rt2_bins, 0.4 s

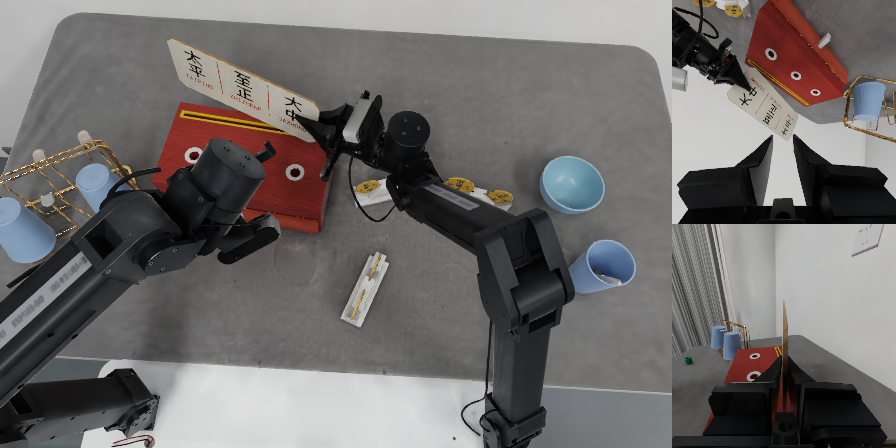R 464 55 207, 36 93 1, 93 -36 2, 5. L 311 150 319, 77 9 -63, -41 83 -38, 25. Camera -1 -8 876, 38 0 -92, 5 -100 2

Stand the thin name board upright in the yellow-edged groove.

0 141 124 120 129 129 148 255 128 128 128 128 128 128 181
